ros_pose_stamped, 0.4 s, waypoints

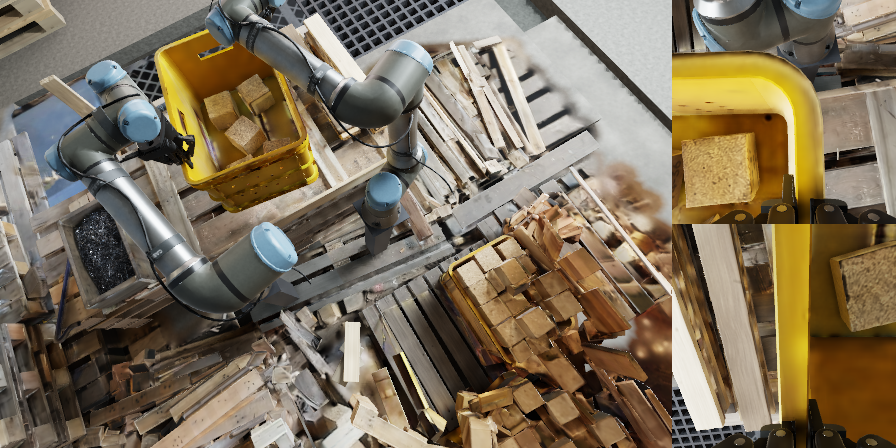R 601 -182 424, 17 -7 -98, 15 99 -5, 10. L 286 206 425, -25 1 -97, 15 99 -3, 10. Camera -332 -16 1306, 27 -6 -96, -48 -87 -8
right_pose: {position: {x: 0.6010, y: -0.1822, z: 0.4237}, orientation: {x: 0.075, y: 0.993, z: -0.030, w: 0.089}}
right_gripper: {position: 0.0099}
left_pose: {position: {x: 0.2857, y: 0.2057, z: 0.4251}, orientation: {x: -0.079, y: -0.989, z: 0.006, w: 0.126}}
left_gripper: {position: 0.0095}

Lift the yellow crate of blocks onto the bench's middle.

right_pose: {position: {x: 0.7029, y: -0.0896, z: 0.3366}, orientation: {x: 0.013, y: 0.995, z: -0.023, w: 0.093}}
right_gripper: {position: 0.0000}
left_pose: {position: {x: 0.3402, y: 0.2554, z: 0.3368}, orientation: {x: -0.020, y: -0.992, z: 0.017, w: 0.125}}
left_gripper: {position: 0.0000}
